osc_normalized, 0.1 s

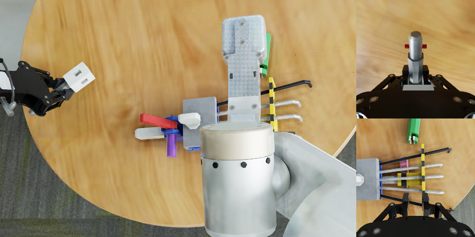R 479 -105 72, 39 8 -92, 6 -100 -6, 18. L 556 213 51, 29 -32 -90, 75 66 1, 16. Camera 309 -208 715, 28 31 -91, 10 -95 -29

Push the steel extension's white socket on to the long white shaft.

[0.016, -0.004, 0.008, -0.013, 0.000, 0.002, 0.50, -0.040, -0.043, -0.014, -0.016, 0.004, -0.102, 1.00]
